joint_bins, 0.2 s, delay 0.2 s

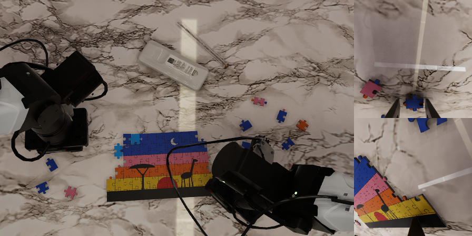R joints 65 94 42 -9 -2 100, 151 -83 17, 19 44 -88, -54 -70 -47, 0. L joints -43 106 64 -47 2 -48, 230 184 15, 0 -3 -100, 10 -100 3, 30. Camera -2 -4 859, 32 -1 -95, 2 -100 2

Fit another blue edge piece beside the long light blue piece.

128 128 129 127 128 128 0 128 127 126 129 128 128 67
